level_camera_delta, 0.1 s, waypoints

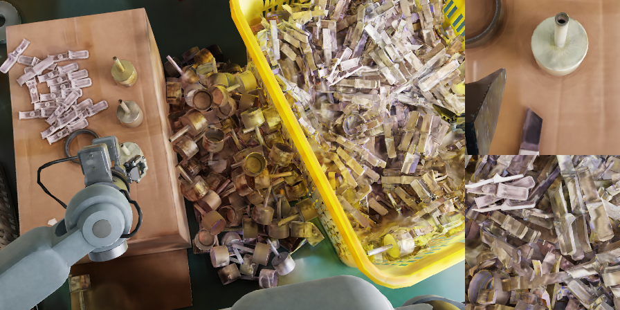R 445 913 397, -44 57 69, 83 -2 55, 101. L -227 954 262, -12 85 52, 98 0 22, 67. Camera 1105, 0 96 28, 100 0 0

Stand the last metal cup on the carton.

done
